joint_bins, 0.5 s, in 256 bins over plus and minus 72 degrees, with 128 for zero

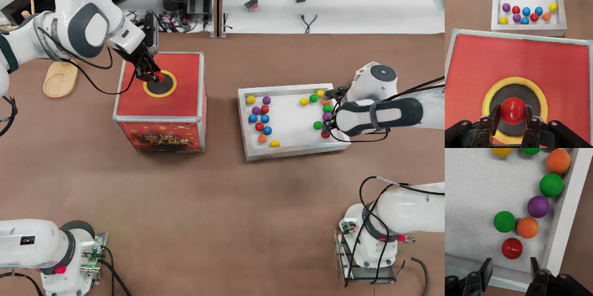R joints 1 -10 8 -164 3 155 -9, 355 -470 96, 0 0 -100, 27 -96 0, 51. L joints -1 0 -30 -115 -20 125 69, 486 176 330, 1 -35 -94, -100 -2 0, 34. Camera -73 23 1027, 38 -5 -92, -9 -100 2

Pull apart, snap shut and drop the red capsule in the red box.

128 132 128 129 127 131 129 152 128 128 128 128 128 128 128 156
